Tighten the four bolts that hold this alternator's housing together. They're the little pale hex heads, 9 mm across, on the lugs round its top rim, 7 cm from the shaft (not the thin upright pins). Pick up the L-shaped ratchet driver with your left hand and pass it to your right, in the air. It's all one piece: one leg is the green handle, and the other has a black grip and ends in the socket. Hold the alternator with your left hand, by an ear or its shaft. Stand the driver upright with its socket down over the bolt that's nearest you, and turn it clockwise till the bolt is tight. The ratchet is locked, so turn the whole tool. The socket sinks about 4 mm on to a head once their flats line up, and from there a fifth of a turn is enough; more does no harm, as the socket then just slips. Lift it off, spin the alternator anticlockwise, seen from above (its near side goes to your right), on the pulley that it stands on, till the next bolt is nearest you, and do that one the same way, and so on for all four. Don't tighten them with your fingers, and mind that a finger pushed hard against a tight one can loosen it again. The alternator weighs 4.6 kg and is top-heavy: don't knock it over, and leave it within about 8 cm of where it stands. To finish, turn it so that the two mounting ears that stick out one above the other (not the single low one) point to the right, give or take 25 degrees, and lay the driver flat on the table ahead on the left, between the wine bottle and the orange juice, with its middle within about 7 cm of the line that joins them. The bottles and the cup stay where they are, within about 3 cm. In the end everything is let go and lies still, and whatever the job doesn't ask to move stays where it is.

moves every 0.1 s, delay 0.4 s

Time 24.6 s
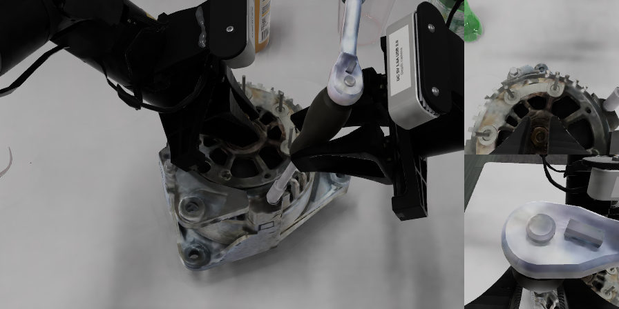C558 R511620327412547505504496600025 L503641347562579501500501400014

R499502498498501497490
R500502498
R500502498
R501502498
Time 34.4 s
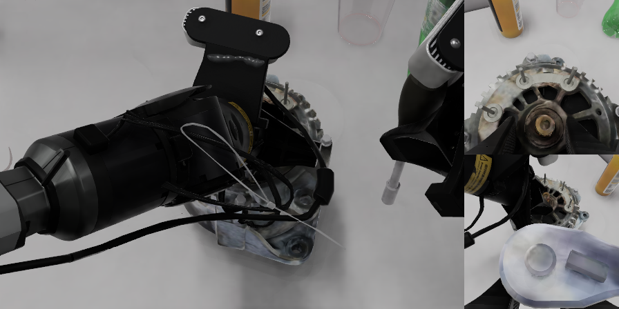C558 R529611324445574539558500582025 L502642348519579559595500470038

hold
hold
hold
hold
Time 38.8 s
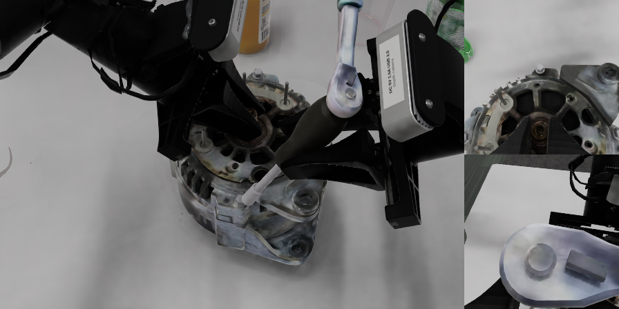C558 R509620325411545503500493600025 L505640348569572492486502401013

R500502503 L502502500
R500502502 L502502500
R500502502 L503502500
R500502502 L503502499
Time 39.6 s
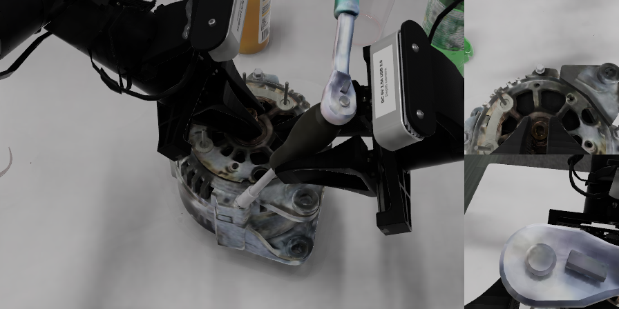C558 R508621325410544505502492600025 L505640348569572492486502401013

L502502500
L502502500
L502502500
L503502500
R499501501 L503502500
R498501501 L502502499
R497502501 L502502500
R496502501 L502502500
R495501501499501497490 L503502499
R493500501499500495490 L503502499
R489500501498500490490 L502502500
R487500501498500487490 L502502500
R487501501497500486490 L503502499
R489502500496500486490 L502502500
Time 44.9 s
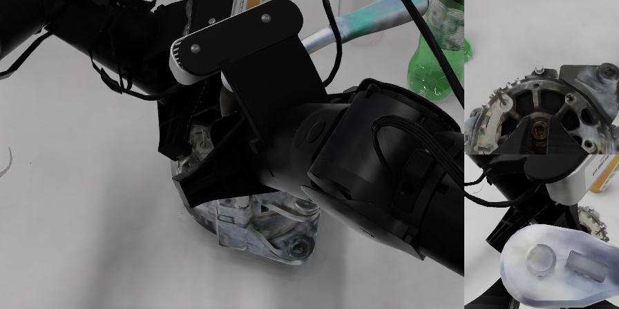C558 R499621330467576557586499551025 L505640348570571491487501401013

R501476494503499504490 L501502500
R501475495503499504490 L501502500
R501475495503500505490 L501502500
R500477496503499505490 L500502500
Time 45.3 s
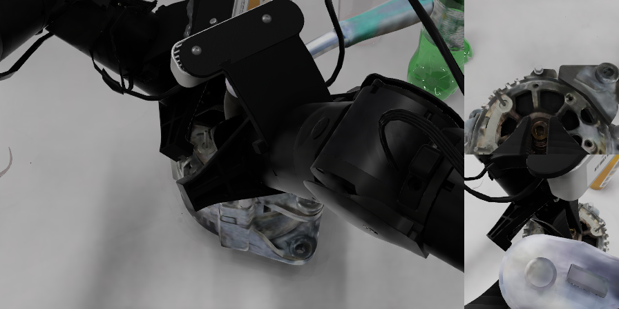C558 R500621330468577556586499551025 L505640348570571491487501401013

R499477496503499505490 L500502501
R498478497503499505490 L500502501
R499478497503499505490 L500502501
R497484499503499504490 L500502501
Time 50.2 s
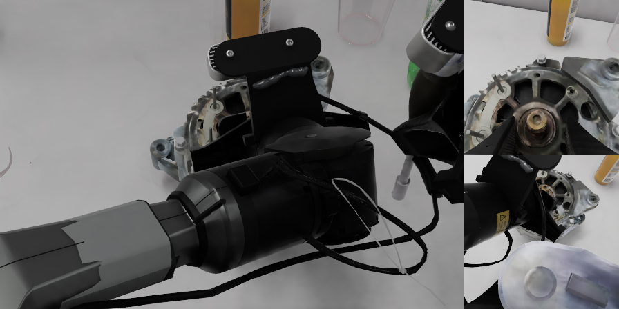C558 R531611325450579535557500582025 L505642348486572568597497523038

L488493504502496502500
L489494504501497502500
L492494504
L496494503
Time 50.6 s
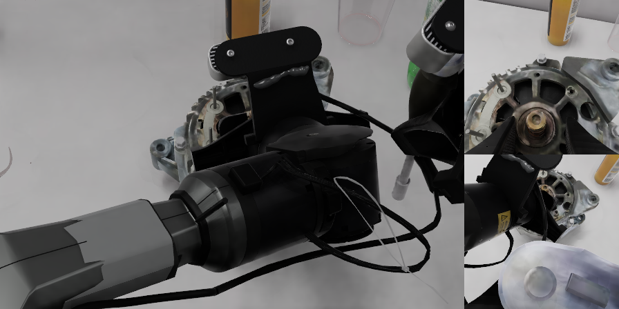C558 R531611325450579535557500582025 L505642348486573567597497524038

L499494502
L501495501
L501496501
L501497500
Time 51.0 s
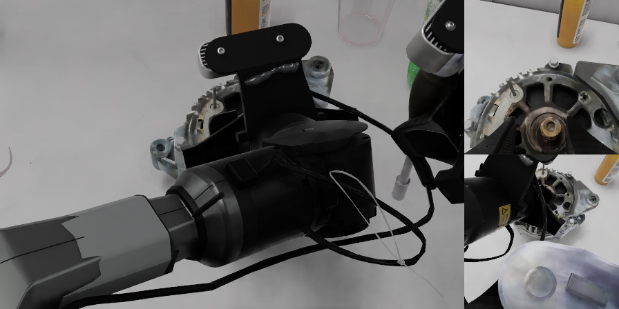C558 R531611325450579535557500582025 L502642348482572567596499527038

L501498500
hold
hold
hold
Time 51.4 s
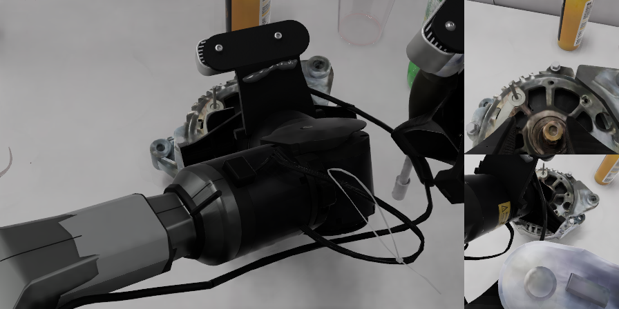C558 R531611325450579535557500582025 L502641349482572567596499527038

L500500502499506500500
L498500505497512499500
L502501505494525499500
L508504503491536499500
L512506500489543501500
L514506498489546501500
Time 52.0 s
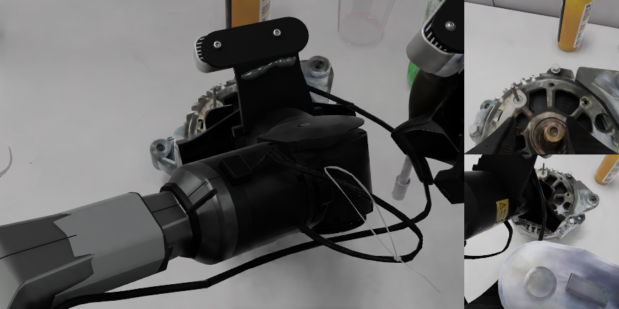C558 R531611325450579535557500582025 L501640349483572568597499525038

L513505496491548502500
L511504496493548502500
R494501501500495502490 L510503495496547502500
R488502501500490503490 L509503495498547502500
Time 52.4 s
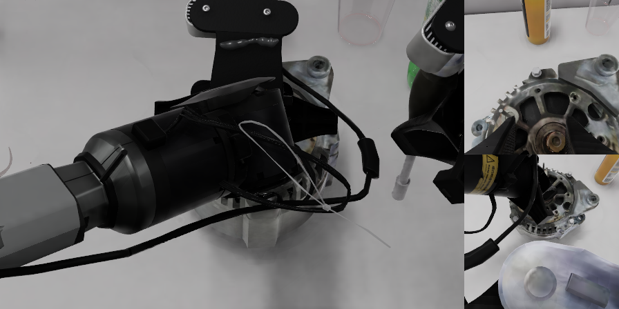C558 R531611325450579535557500582025 L502640351507578562599501488038

R479504502503479508490 L508501495501547500500
R474506503506470513490 L508499496502548498500
R473506503511467520490 L507500496502548496500
R474507501513467524490 L507503495502548495500
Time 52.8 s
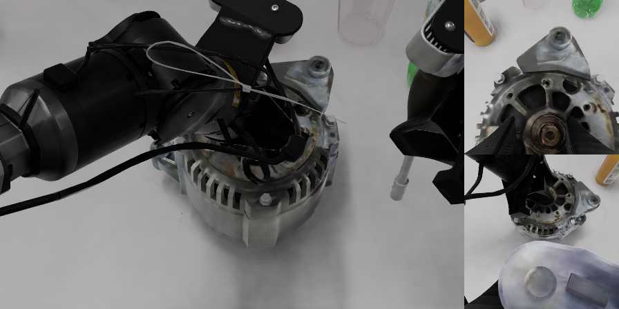C558 R529611325448579533554501584025 L504641350534585540575502434038

R478509499511475521490 L506504494501546494500
R481509498509482517490 L506504493500543493500
R485508496505490511490 L505503493499532494500
R488508496502494506490 L504503493498523495500
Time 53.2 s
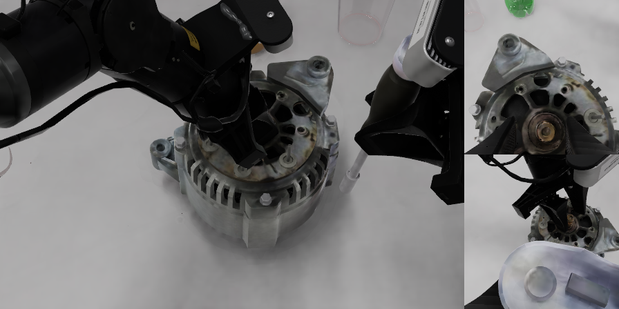C558 R522613326426565519524499597025 L505640350552583518530502405038

R490508496500497503490 L503503495498512496461
R491508497 L503503497498506497461
R493507497 L503503498497502498476
R496505498 L503503499498500498486
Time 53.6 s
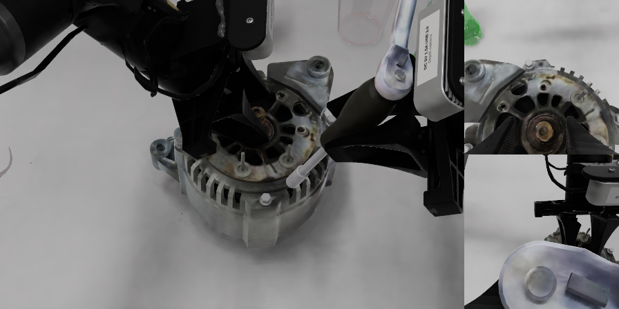C558 R518615326417553514512492599025 L506640349559581499493503400038

R497503498 L503503498498500498486
R497502498 L503504498498500498486
R497502498 L503503498
R498502498 L503503499
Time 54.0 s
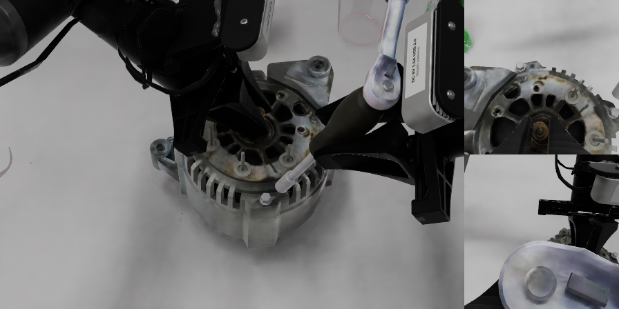C558 R516617326416553514511491599025 L506640348560580494486503401014

R498502498 L503503499
R499502498 L503503499
R499501498 L502503498
L502503498
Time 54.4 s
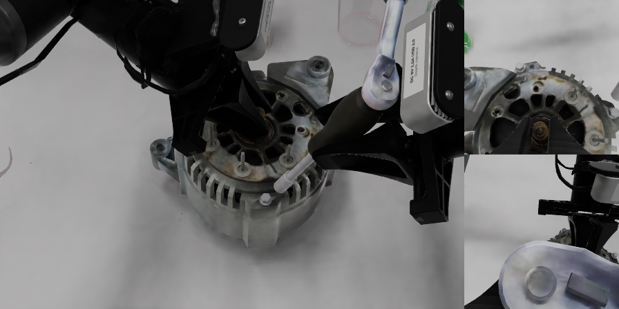C558 R516617326416552514511492599025 L506640348561579493486502401014

L502503498
L502502498
L502502498
L502502499
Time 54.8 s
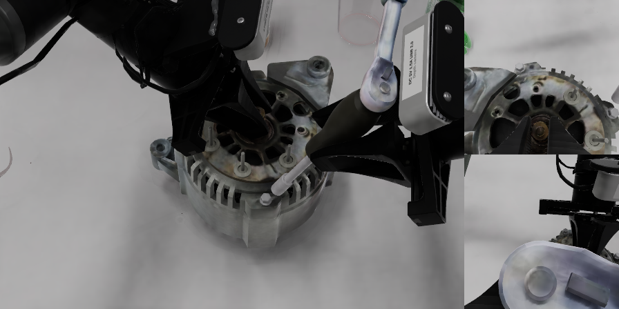C558 R515618326416552513511493599025 L506640348561579493486502401014

L502502499
L502502499
L502502499
L501502499
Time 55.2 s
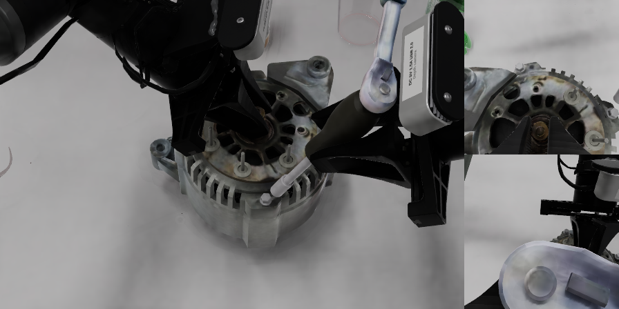C558 R515618325415552512510493599025 L506640348561579493486502401014

L502502499
L502502499
L501502499
L501502499
L501502499
L501502499
R499504500501497500490 L501502499
R497508500502494500490 L501502499
R497510500502495500490 L501502499
R497508501502497500490 L501502499
R498505501 L501502499
R498504501 L501502499
R499502502 L501502499
R500502502 L501502499
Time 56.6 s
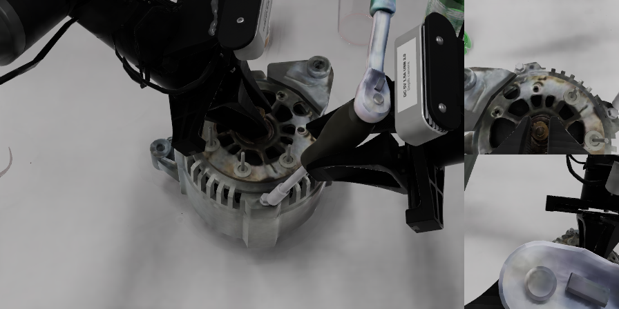C558 R514621325415552509505492600025 L506640348561579493486502401014

R500502502 L501502499
R500502502 L501502499
R500502502 L501502499
R500502502 L501502499
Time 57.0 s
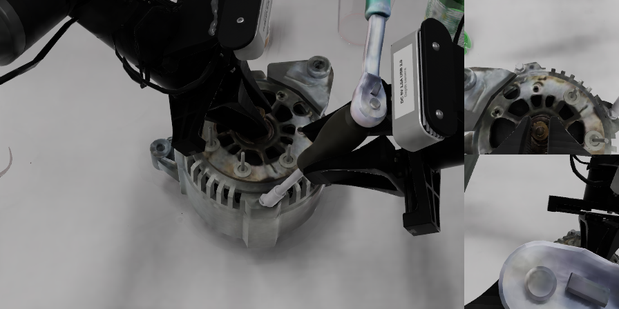C558 R514621325415551508504491599025 L506640348561579493486502401014

R500502502 L501502499
R500502502 L501502499
R500502502 L501502499
L501502499
L501502499
L501502499
L501502499
R499501501 L501502499
R498501501 L501502499
R497501501 L501502499
R496502501 L501502499
R494501501499500497490 L501502499
R493501502499500495490 L501502499
R490500502497500491490 L501502499
R488501502497500487490 L501502499
R487501501497501486490 L501502499
R488502501497501486490 L501502499
R490504501496501487490 L501502499
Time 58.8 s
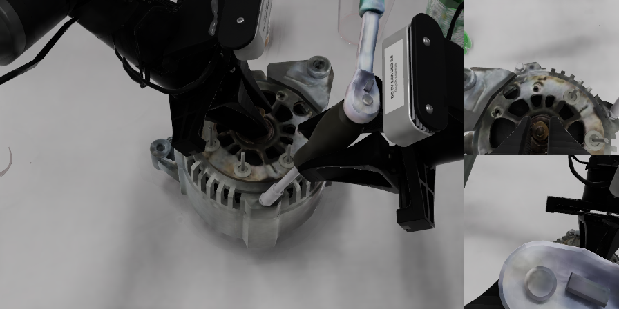C558 R513621325416554508504492600025 L506640348561579493486502401014

R492504501496501488490 L501502499
R495504499496501492490 L501502499
R498503498497500496490 L501502499
R500502497 L501502499
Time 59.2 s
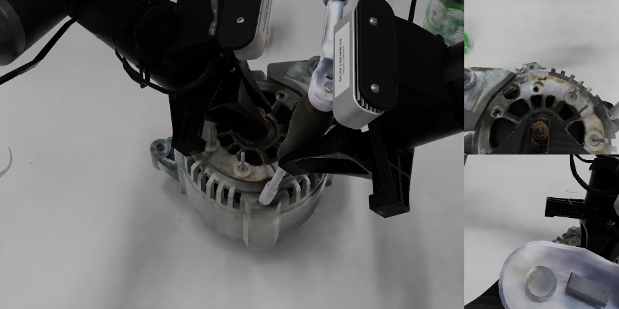C558 R509620326425566507503493600025 L506640348561579493486502401014

R501502497 L501502499
R501502497 L501502499
R501502497 L501502499
R501502498 L501502499
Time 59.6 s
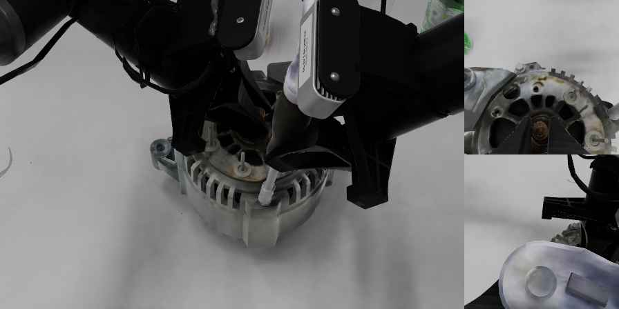C558 R508621327430571506504496600025 L506640348561579493486502401014

R501501498 L501502499
R501501498 L501502499
R501501498 L501502499
R501501498 L501502499
L501502499
L501502499
L501502499
L501502499
R499500500499505498490 L501502499
R498500500498509498490 L501502499
R496500502497519496490 L501502499
R494500503496527495490 L501502499
R494499504496533494490 L501502499
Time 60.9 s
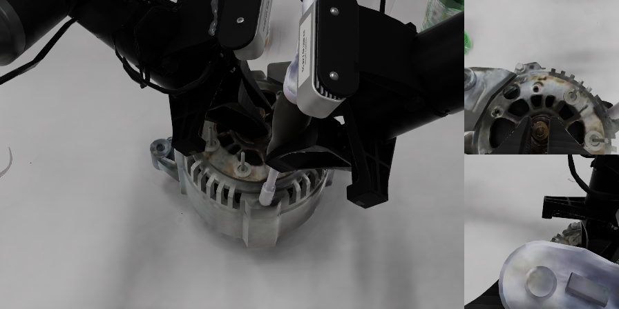C558 R508621327430571506504496600025 L506640348561579493486502401014

R495499504496535495490 L501502499
R497499503497536498490 L501502499
R500499503498537500490 L501502499
R502499501498537502490 L501502499
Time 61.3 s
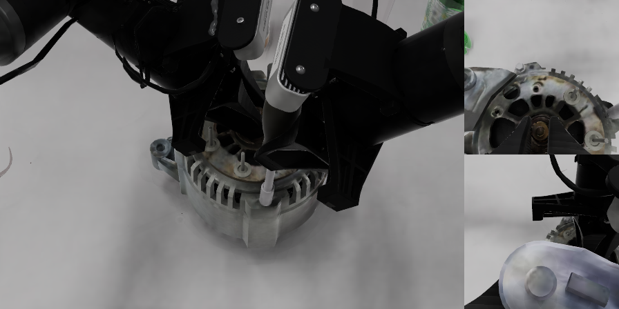C558 R506621328437576517524498597025 L506640348561579493486502401014

R502499500499537503490 L501502499
R503500500499537503490 L501502499
R503500499499537503490 L501502499
R504500499498536503490 L501502499
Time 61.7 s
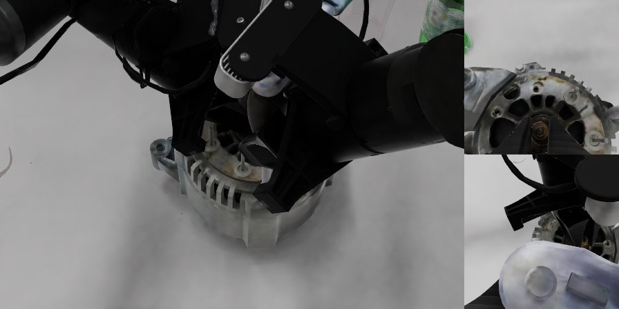C558 R504621329451579537559499581025 L506640348561579493486502401014

R503499500498534503490 L501502499
R502499499498527503490 L501502499
R501500498499520503490 L501502499
R501497498499507503490 L501502499
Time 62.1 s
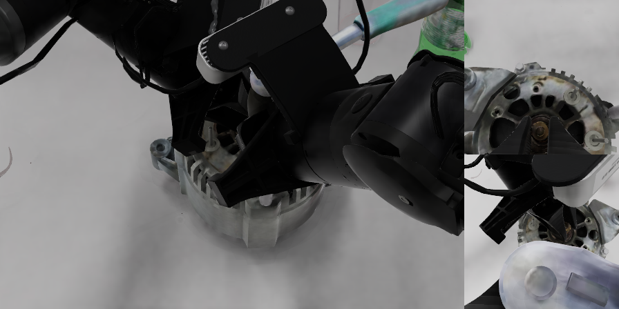C558 R504621330469579554586498552025 L506640348561579493486502401014

R499494497499496502490 L501502499
R499489497499492502490 L501502499
R499484497499491502490 L501502499
R502479494500494502490 L501502499
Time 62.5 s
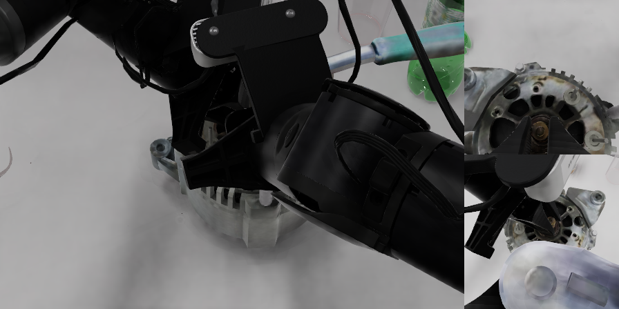C558 R505621331484578560596499527025 L506640348561579493486502401014

R506473491500496502490 L501502499
R506474491501498503490 L501502499
R506475492501499503490 L501502499
R505476493501500504490
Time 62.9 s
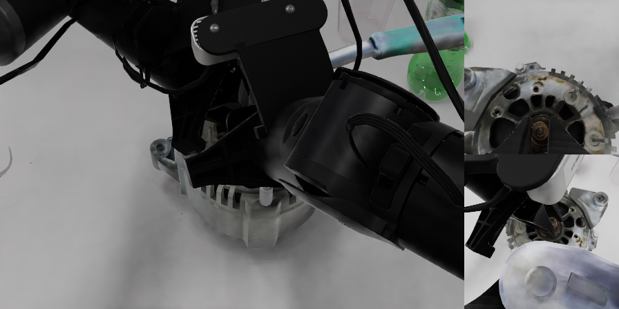C558 R505621331481579558595499532025 L506640348561579493486502401014

R504476493501500504490 L499501501
R503476494501500504490 L498501502
R503476494502500504490 L498501501
R503476493502500504490 L498501501
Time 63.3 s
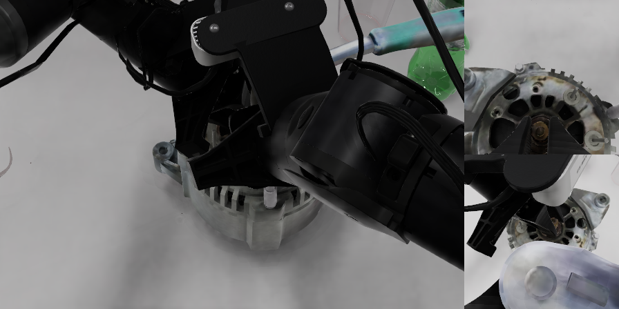C558 R505621331481580556594498534025 L507640348562578492486501401014

R503477494502500504490 L498501502
R503478493501500504490 L498501502
R500484498502499504490 L498501501
R495491506504498503490 L498501501
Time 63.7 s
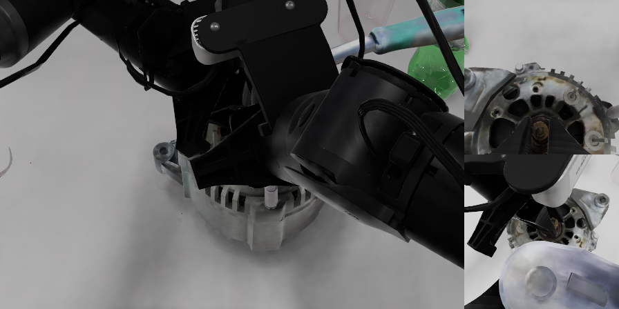C558 R505620331481580556594498534025 L507640348562578492486501401014

R495496507504498502490 L498501502
R495498506503499502490 L498501502
R497499505 L498501501
R499501504 L498501502
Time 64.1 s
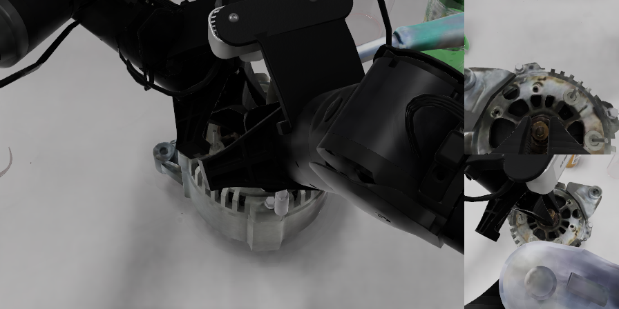C558 R507615327481581555595501533025 L507640348562578492486501401014

R501501502 L498501502
R501502501 L498501502
R501502501 L498501501
R501502501 L498501501
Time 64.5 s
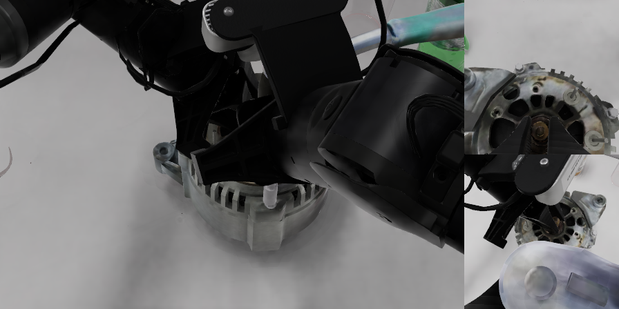C558 R506614328478579557594502534025 L507640348562578492486501401014

R501502501 L498501502
L498501502
L498501501
L498501501
L498501502
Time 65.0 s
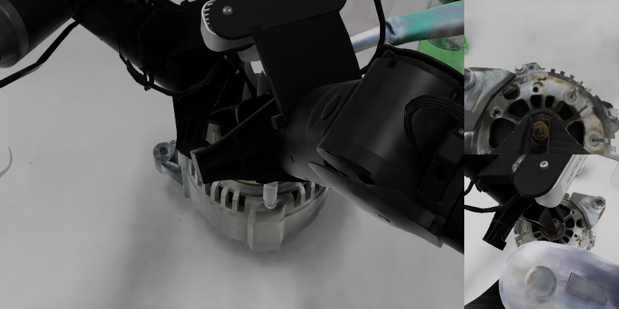C558 R506614328478579557594502534025 L507640348562578492486501401014

R507499496499497499490 L498501505500496501490
R513497493498493498490 L498501508500492501490
R522495491495482496490 L496501514500482500490
R527492489494472495490 L494501519500472500490
R531493490495466497490 L491501519500464500490
R532495490497463498490 L488501519500460499490
R534496491500466501490 L484501518500458499490
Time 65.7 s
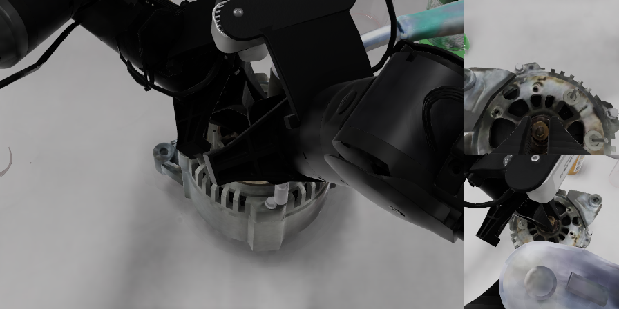C558 R509614328477580555593500538025 L507640348562578493488501401014

R536496493504469504490 L481501518500458499490
R531495494504479505490 L478500517500458499490
R523495495504487506490 L476501515499459499490
R511495495503493505490 L475501513499461499490
